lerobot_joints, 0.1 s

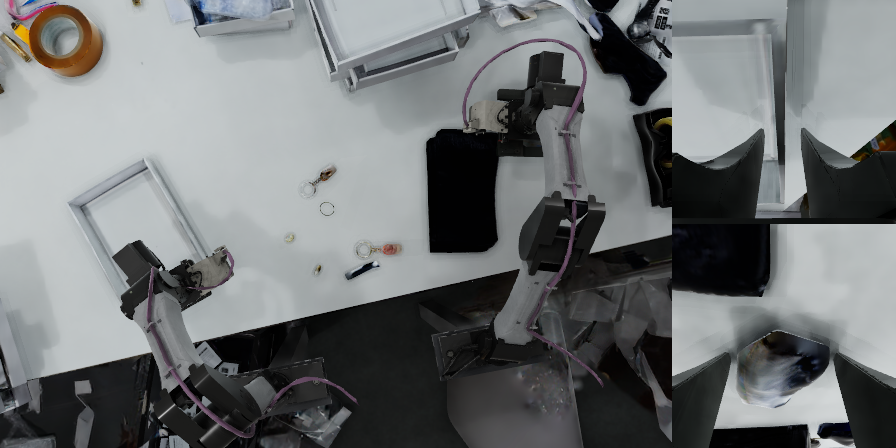R joints -17 136 111 -65 0 -95, 428 -404 13, 0 -1 -100, 97 -23 0, 87. L joints 29 98 58 -51 0 100, 230 400 28, -2 -1 -100, -94 -33 2, 30. Camera 256 51 1223, 5 -1 -100, -19 -98 0
{"right_j1.pos": -17.2, "right_j2.pos": 135.6, "right_j3.pos": 110.8, "right_j4.pos": -64.8, "right_j5.pos": 0.4, "right_j6.pos": -94.6, "right_grip.pos": 100, "left_j1.pos": 29.4, "left_j2.pos": 97.6, "left_j3.pos": 57.8, "left_j4.pos": -51.3, "left_j5.pos": -0.1, "left_j6.pos": 100.3, "left_grip.pos": 35}

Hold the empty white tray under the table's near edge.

{"right_j1.pos": -16.9, "right_j2.pos": 135.4, "right_j3.pos": 110.8, "right_j4.pos": -65.9, "right_j5.pos": 0.1, "right_j6.pos": -94.9, "right_grip.pos": 58, "left_j1.pos": 29.4, "left_j2.pos": 97.7, "left_j3.pos": 58.2, "left_j4.pos": -51.9, "left_j5.pos": 0.3, "left_j6.pos": 100.8, "left_grip.pos": 0}
